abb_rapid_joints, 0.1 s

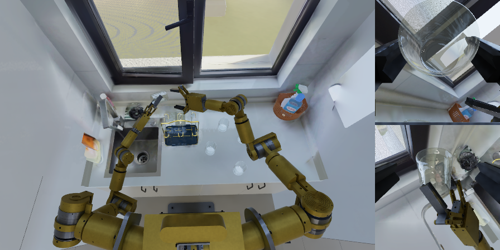R joints -33 90 80 -74 37 74 89, 633 86 293, 49 74 -46, -55 -15 -82, 89. L joints 64 97 -84 -95 -26 24 -25, 657 170 272, 81 -55 18, -46 -43 78, 66. Camera 8 2 1189, 45 1 -89, -3 -100 -2
T_ROB_R: MoveAbsJ [-32.8,89.7,80.2,-74.1,36.9,73.5,89.0], vmax, fine, tool0;
T_ROB_R: g_MoveTo 89.2;
T_ROB_L: MoveAbsJ [64.2,96.9,-83.5,-94.5,-26.5,23.8,-25.0], vmax, fine, tool0;
T_ROB_L: g_MoveTo 65.6;

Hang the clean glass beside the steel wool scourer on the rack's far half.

T_ROB_R: MoveAbsJ [-32.8,89.8,80.3,-74.0,36.9,73.5,89.0], vmax, fine, tool0;
T_ROB_R: g_MoveTo 90.8;
T_ROB_L: g_MoveTo 25.0;
